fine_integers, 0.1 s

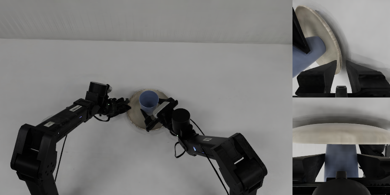R 426 2 57, 68 69 -25, -72 70 -1, 72. L 424 97 21, 32 -62 -72, -2 75 -66, 20. Camera 12 -10 881, 48 3 -88, 4 -100 -1
42562,238,5665,-7278,17066,5515,7245,42356,9655,2056,-1983,26543,-9928,1997

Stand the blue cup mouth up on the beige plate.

42557,149,5519,-7272,17045,5515,8802,42353,9657,2052,-1989,26550,-9923,2052
